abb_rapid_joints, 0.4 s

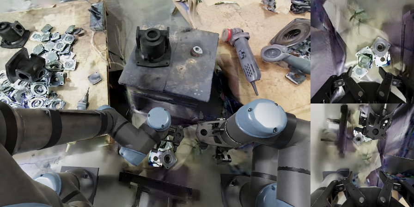R joints -17 -45 -146 -79 90 -17, 179 -200 260, -1 0 -100, 100 0 -1, 88. L joints -127 -106 -139 -26 90 67, 226 4 85, -1 0 -100, -97 24 1, 88. Camera 72 -1 871, 40 4 -92, 4 -100 -2
T_ROB_R: MoveAbsJ [-16.7,-45.3,-145.5,-79.4,90.2,-16.9], vmax, fine, tool0;
T_ROB_R: g_MoveTo 87.6;
T_ROB_L: MoveAbsJ [-126.7,-106.1,-138.9,-25.5,90.1,66.8], vmax, fine, tool0;
T_ROB_L: g_MoveTo 87.6;

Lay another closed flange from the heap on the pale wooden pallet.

T_ROB_L: MoveAbsJ [-127.9,-107.6,-138.5,-24.3,90.1,66.9], vmax, fine, tool0;
T_ROB_L: g_MoveTo 87.5;
